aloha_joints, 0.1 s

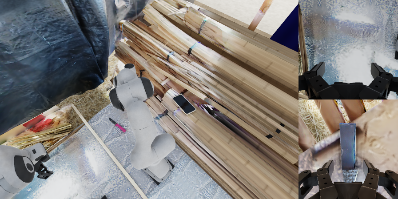R joints -14 36 -14 -112 14 145 -50, 542 -516 30, -1 1 -100, -53 -85 0, 55. L joints 0 -40 -1 -153 -1 113 46, 333 223 315, 0 0 -100, -100 3 0, 85. Camera -104 -105 1156, 37 -35 -86, -69 -72 0
[-0.003, -0.705, -0.017, -2.673, -0.018, 1.972, 0.805, 1.00, -0.251, 0.625, -0.240, -1.946, 0.248, 2.528, -0.873, 0.65]

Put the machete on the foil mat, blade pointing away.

[-0.003, -0.705, -0.017, -2.673, -0.018, 1.972, 0.805, 1.00, -0.258, 0.661, -0.232, -1.919, 0.252, 2.550, -0.879, 0.65]
